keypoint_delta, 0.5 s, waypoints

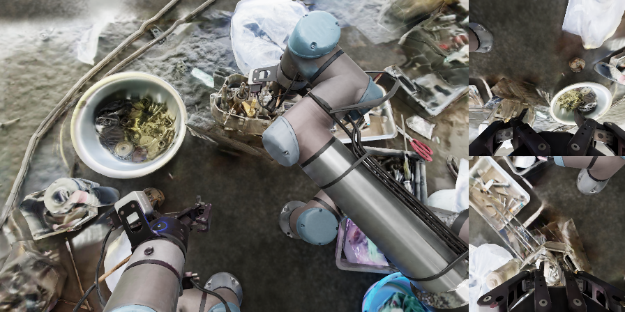R 160 608 282, 3 100 6, -63 6 -78, 29. L -105 491 -15, -5 89 46, -100 -1 -9, 87. Camera 899, 5 98 18, 100 -5 0

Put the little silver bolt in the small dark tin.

R500506499483502477519498522 L500500500496500500504500500
